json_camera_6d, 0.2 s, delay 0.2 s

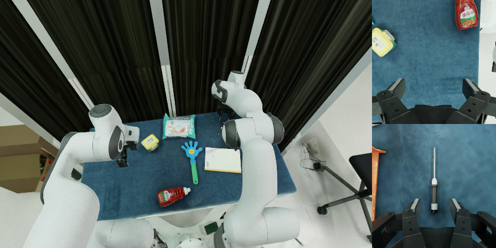R 251 -31 1309, -10 78 62, -90 -33 26, 45. L -264 143 901, 2 57 82, 6 82 -57, 85. Camera 1115, -2 -57 -82
{"right": {"position": [0.251, -0.031, 1.309], "rotation": [-0.414, 0.535, -0.737, -0.904, -0.334, 0.265], "gripper": 0.045}, "left": {"position": [-0.264, 0.143, 0.901], "rotation": [0.998, -0.060, 0.019, 0.061, 0.821, -0.568], "gripper": 0.085}}

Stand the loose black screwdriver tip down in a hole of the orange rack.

{"right": {"position": [0.250, -0.014, 1.320], "rotation": [-0.417, 0.548, -0.725, -0.903, -0.339, 0.263], "gripper": 0.045}, "left": {"position": [-0.264, 0.143, 0.901], "rotation": [0.998, -0.060, 0.019, 0.061, 0.821, -0.568], "gripper": 0.085}}
